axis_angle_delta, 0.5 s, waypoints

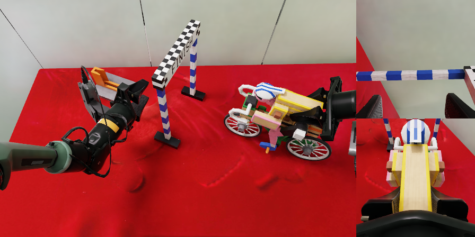R 331 -270 194, 32 68 -66, 91 -42 0, 31. L 411 104 183, 85 -51 -13, 7 -13 99, 51. Camera 13 -3 693, 52 3 -85, -1 -100 -4

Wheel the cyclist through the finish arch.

right position: 0.0 0.4 0.0; rotation: -0.59 0.81 -0.05 0.5; gripper: 4.6
left position: 0.0 0.0 -0.1; rotation: -0.59 -0.58 -0.56 0.4; gripper: 5.2
